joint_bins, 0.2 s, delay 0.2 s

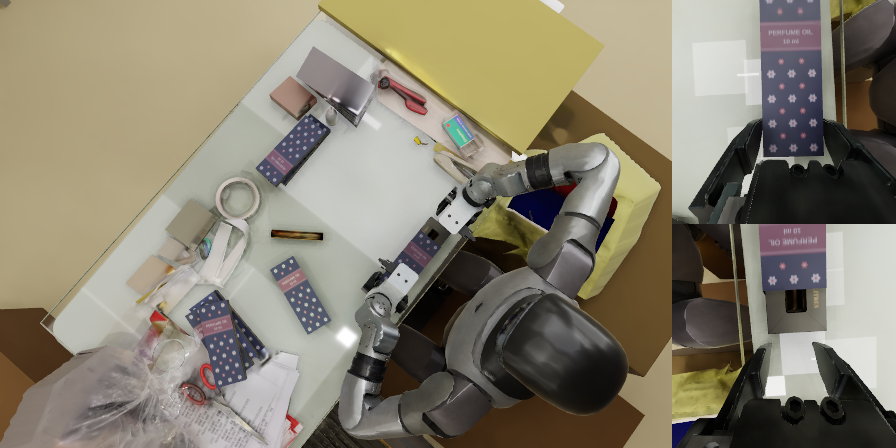R joints -28 -77 64 -18 22 17 30, 155 -165 18, 2 41 -91, 100 -7 -1, 46. L joints -33 45 -60 -27 -7 52 -41, 163 28 16, -4 -47 -88, -100 7 1, 63. Camera 239 115 1131, 9 -10 -99, -78 -63 -1

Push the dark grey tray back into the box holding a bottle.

128 128 128 128 128 128 128 125 129 128 128 127 128 128 128 174
